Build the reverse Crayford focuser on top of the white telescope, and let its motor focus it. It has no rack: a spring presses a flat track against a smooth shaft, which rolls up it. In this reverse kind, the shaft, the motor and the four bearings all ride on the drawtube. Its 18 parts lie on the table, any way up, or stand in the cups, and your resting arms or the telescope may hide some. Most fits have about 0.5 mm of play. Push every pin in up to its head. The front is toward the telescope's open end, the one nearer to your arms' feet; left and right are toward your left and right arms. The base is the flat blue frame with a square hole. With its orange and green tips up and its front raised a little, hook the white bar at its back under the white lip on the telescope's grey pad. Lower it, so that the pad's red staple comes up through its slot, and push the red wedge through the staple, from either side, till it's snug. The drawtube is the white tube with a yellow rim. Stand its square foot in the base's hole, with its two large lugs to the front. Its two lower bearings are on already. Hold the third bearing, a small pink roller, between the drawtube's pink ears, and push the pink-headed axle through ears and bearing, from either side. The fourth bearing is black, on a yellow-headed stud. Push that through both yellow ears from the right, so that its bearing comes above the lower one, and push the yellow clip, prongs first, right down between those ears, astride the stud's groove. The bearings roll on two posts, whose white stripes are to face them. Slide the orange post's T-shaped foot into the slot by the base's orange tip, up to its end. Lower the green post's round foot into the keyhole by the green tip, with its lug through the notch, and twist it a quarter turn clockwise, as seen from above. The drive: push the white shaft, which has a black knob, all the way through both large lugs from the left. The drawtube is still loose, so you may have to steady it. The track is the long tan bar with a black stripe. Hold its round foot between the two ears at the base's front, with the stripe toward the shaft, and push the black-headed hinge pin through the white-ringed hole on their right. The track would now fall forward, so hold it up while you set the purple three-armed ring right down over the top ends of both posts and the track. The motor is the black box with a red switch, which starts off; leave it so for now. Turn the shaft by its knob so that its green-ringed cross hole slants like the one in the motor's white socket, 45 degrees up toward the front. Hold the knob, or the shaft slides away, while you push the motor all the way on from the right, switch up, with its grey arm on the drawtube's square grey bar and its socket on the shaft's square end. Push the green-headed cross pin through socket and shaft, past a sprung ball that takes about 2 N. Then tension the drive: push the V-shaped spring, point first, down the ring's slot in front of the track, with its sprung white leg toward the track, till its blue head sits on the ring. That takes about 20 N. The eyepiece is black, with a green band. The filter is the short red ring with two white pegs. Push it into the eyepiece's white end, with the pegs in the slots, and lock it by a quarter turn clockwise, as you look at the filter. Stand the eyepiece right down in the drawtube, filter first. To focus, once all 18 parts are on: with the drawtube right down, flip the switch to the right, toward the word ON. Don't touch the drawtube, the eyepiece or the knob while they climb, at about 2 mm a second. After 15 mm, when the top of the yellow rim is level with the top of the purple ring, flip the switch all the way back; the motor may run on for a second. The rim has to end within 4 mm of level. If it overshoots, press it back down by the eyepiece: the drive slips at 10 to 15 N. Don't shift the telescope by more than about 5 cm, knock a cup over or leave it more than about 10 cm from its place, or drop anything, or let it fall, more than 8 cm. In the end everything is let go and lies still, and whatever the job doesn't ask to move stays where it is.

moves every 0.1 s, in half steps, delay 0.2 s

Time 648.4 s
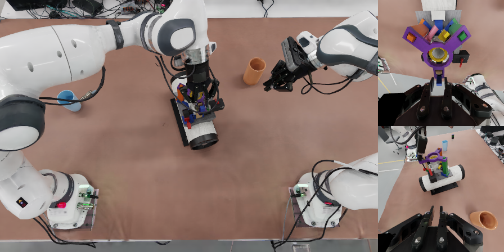C569 R574689365445583493502510599017e645590263 L512685341513587453596501529029e406602306

R583524533497522490500 L489470513
R566520526498516492500 L488474511
R568522529498516492505 L480474513
R571526530497518490505 L472474515500500504500
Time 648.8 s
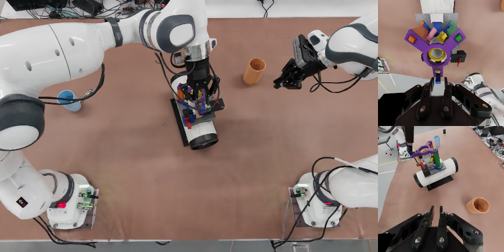C569 R587692369448585497513512598017e644590262 L513682342514587453596500529029e406602307

R581530536494520489505 L465470519
R566528530496516493500 L466474516
R568532534495516491500 L452474517503498505500
R573536538494516489500 L439474517504498507500
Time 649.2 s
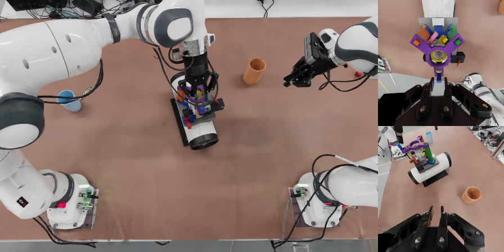C569 R596693372450587499521512597022e644590262 L511680345514587453595500530029e405602307

R583540544494518489500 L425472520506498506500
R566534542495514491500 L430476513506498506500
R569532545495516491507 L418480512506498506500
R574532549494516489507 L408482511506496506500
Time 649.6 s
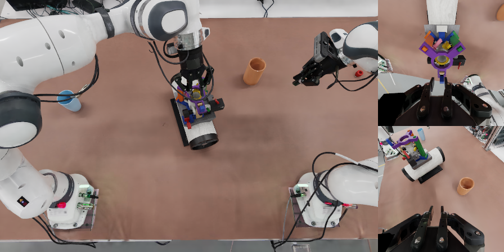C569 R607696375453588502529514595022e643590264 L507677349514588454595501532029e403601307

R584534555493518488506 L397484515506496508500
R568530547494514489500 L409484508506498506500
R572532550494514489500 L403486509506498506500
R575536551494516489500 L398488509506496508500
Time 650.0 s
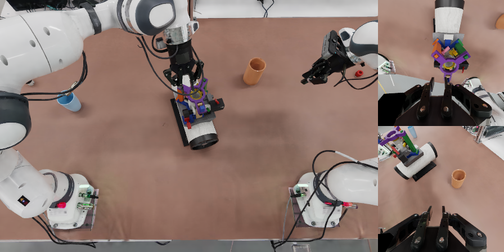C569 R619699380456590504539515591029e643589268 L497675354515589457594501534029e398598304

R586538554493518488500 L388490512506496508500
R570534546494514489500 L404490506506496506500
R573534547494514489506 L401490506506496506500
R577536550494514489507 L397492507506496506500
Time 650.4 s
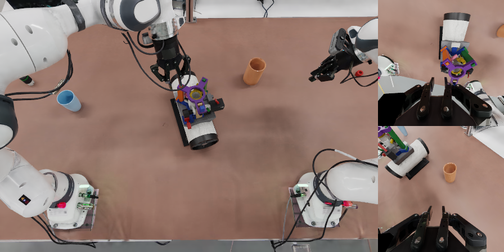C569 R629702384460591506546515587029e642589273 L486675358514590460593502537029e393595301

R587538553493516488506 L389494509506496506500
R573536547494512489500 L407494504505498504500
R576538548494514489500 L404496504505498504500
R579540551493514488500 L401496506506498506500
